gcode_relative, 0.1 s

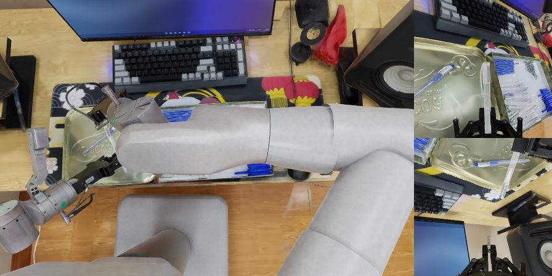R 384 54 203, 44 54 -72, -66 74 15, 4. L 288 60 74, 61 -56 -56, -16 -78 61, 8. Camera 164 -166 768, 23 0 -97, -2 -100 -1

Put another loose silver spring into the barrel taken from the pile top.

T1 G91 G1 X-1.2 Y5.0 Z-2.0 A0.0 B0.0 C0.0 S0.0
T2 G91 G1 X-0.1 Y-0.7 Z0.8 A-0.9 B-0.8 C0.3 S0.0
